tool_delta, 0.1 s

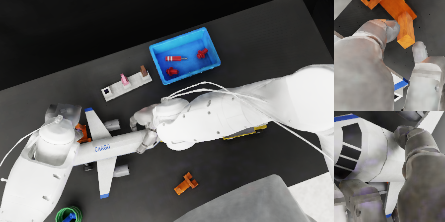R -77 907 100, -23 81 -54, 20 -50 -84, 54, tips -49 -67 199, -46 -134 198, -19 -80 96, 0 -82 92, 20 -87 81. L -270 946 150, -10 98 -15, -29 11 95, 25, tips -42 84 195, -40 116 196, -17 78 100, 1 80 93, 21 83 84. Camera 998, 0 98 20, 100 0 0

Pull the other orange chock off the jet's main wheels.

R500500500500500500494t500500500l500500500 L500499503500500501499t500499500i500499500m500500500
